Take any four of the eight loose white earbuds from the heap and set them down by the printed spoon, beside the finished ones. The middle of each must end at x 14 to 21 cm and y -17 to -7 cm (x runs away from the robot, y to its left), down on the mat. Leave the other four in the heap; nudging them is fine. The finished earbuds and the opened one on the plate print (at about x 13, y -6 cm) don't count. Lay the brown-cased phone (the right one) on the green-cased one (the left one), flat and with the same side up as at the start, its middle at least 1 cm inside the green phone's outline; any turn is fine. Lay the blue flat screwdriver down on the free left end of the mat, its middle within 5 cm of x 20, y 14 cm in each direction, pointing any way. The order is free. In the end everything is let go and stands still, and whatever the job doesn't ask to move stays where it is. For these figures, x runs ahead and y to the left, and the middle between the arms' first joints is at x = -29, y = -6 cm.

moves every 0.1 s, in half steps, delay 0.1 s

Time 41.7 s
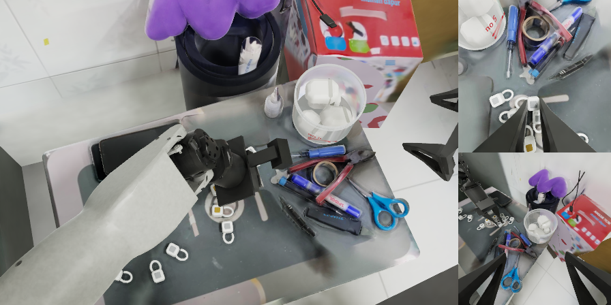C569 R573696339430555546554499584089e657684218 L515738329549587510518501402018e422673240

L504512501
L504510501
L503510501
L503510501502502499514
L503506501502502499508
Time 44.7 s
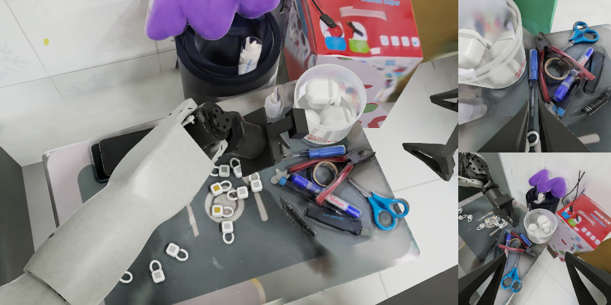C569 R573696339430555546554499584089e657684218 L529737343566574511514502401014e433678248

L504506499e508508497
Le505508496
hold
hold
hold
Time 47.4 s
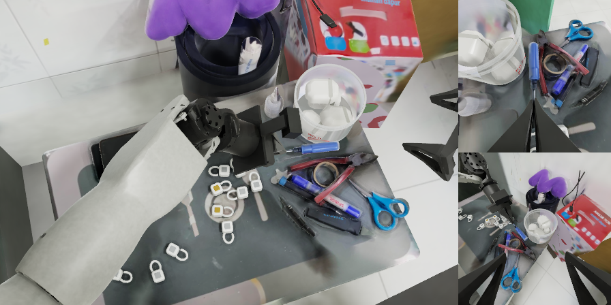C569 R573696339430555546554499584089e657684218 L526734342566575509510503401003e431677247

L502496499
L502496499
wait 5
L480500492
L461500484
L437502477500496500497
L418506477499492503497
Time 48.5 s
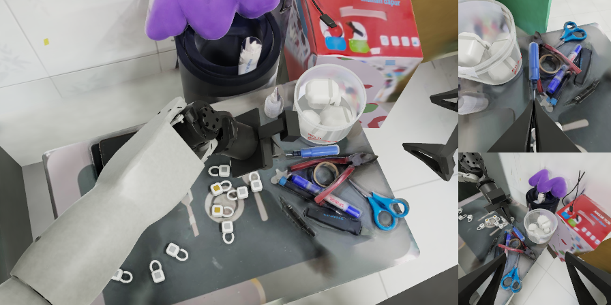C569 R573696339430555546554499584089e657684218 L522733339567574508510502401004e428676244

L423506478498492501497
L431504477500492500497
L430502475502488499497
L427502472502486499497
L446506478500492500497
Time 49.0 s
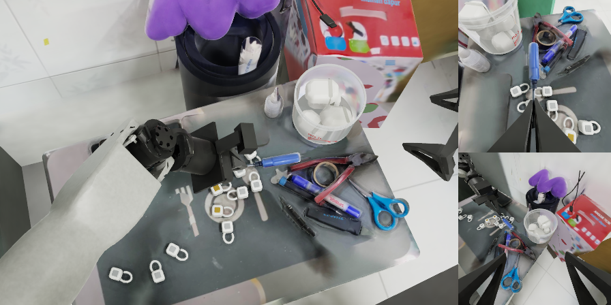C569 R573696339430555546554499584089e657684218 L505733333566574514519502402004e419674233

L443508481499492503497e481498456
L439500481500488500497e480498448
L432502473500486500497
L443512475499490503497
L442510478499490503497
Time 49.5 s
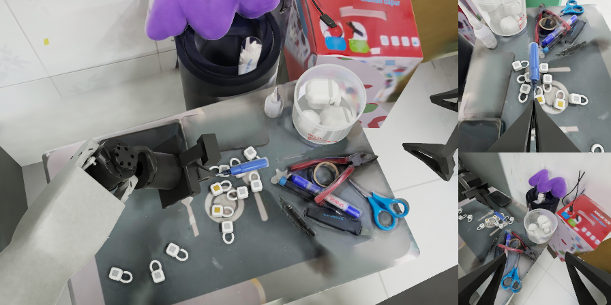C569 R573696339430555546554499584089e657684218 L490734328564575519527501404004e412672221

L439502481500488500497
L428498476502488499497
L442504479501490502497
L442508478501490502497
L440502478500488500497
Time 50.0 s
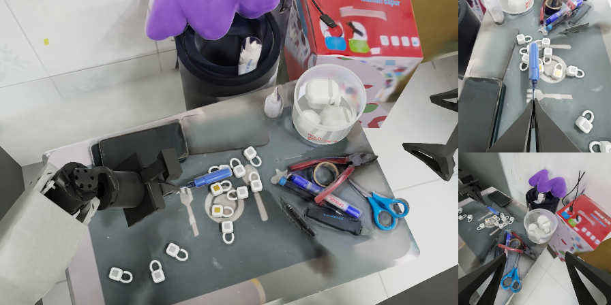C569 R573696339430555546554499584089e657684218 L478734324562575525535502407004e407668211

L430500473500488500497
L440504480501490502497e488490460
L440504480501490502497e490490459
L441506476500488500497
L432506468500488500497
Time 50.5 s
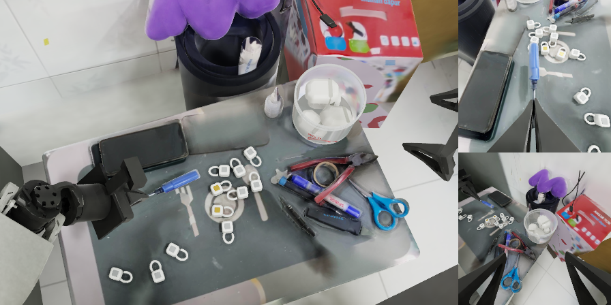C569 R573696339430555546554499584089e657684218 L465733320560574531544502410004e404664202

L445508474499492503497
L441502482501490502497
L439500481500488500497
L430498480501488502497
L442506478499490503497
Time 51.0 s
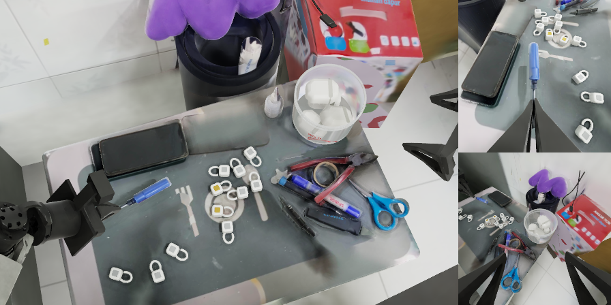C569 R573696339430555546554499584089e657684218 L451733314557574535551501414004e401660194

L459518484501492502497
L471526491502492499497
L478528491500494500497
L478526491500494500497
L482518496e507510489
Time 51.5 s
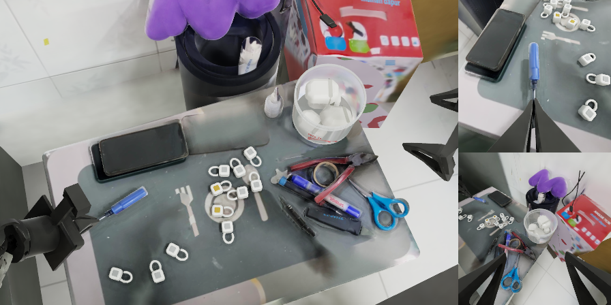C569 R573696339430555546554499584089e657684218 L444738311555574539556501417004e401658190

L489516498e508512493
L494520496
L501522497
L502520499
L497518499
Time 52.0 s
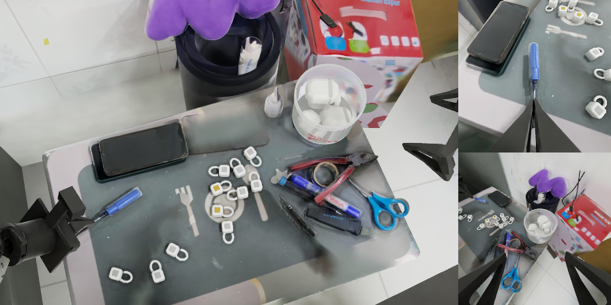C569 R573696339430555546554499584089e657684218 L442741312554574540558502418004e402660189

L497512499501500502517
L497510499501500502517
L497506499500500500513
L497506499
L496506499
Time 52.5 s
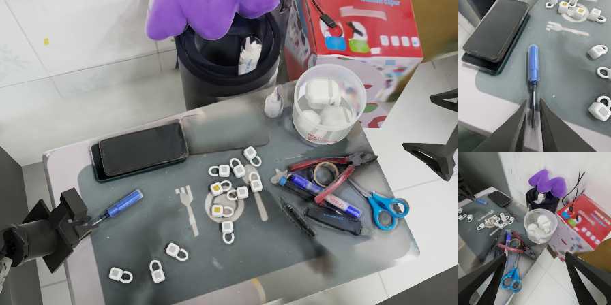C569 R573696339430555546554499584089e657684218 L442742312554574540558502418019e402661190

L496504499
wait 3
L499484498
L502466499
L514444504500500500540
L519430506501498502540
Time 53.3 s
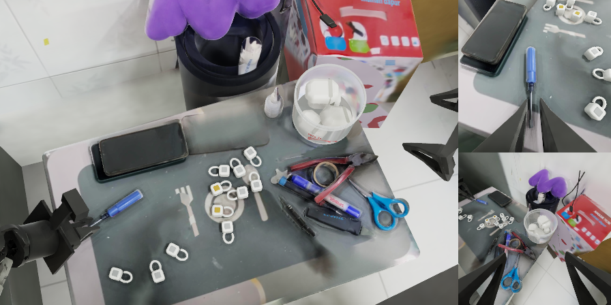C569 R573696339430555546554499584089e657684218 L444739310555574539557501418033e402660189

L527434512503500501540
L532444514503500501538
L520472508500498500526
L508486504500500500511
L499496503
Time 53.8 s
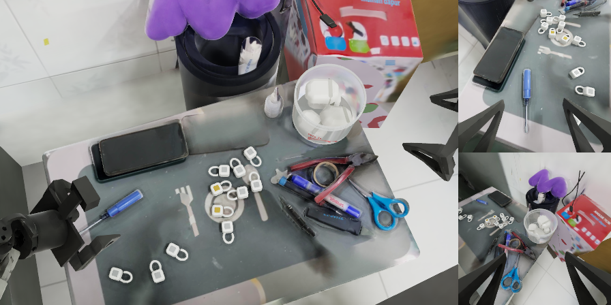C569 R573696339430555546554499584089e657684218 L450729312555574539557502418089e400657188

L495496504
L495496504
L495496504
L496498501
hold
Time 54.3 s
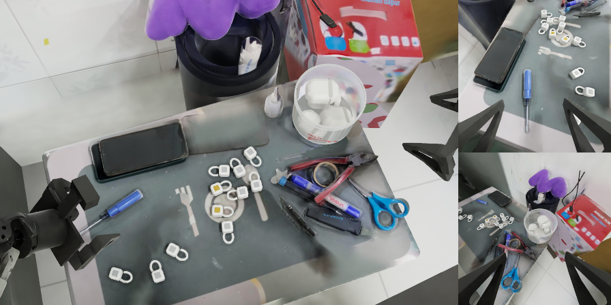C569 R573696339430555546554499584089e657684218 L450729312554574539557502418089e400657189

hold
hold
hold
hold
hold
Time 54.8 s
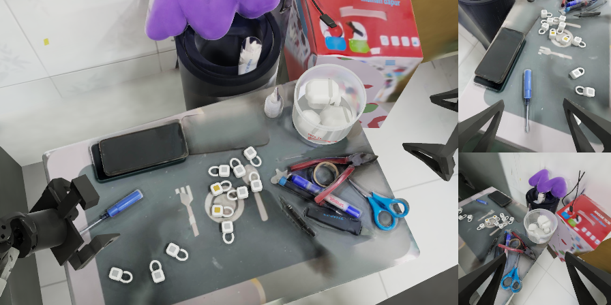C569 R573696339430555546554499584089e657684218 L450729312554574539557502418089e400657189

hold
hold
hold
hold
hold
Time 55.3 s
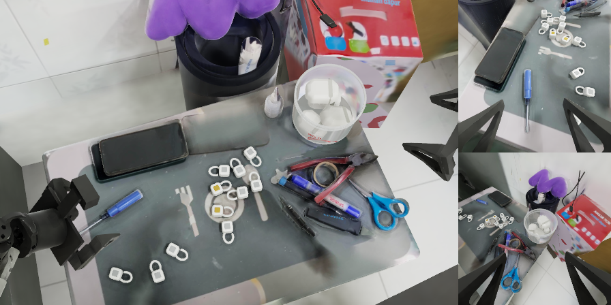C569 R573696339430555546554499584089e657684218 L450729312554574539557502418089e400657189

done
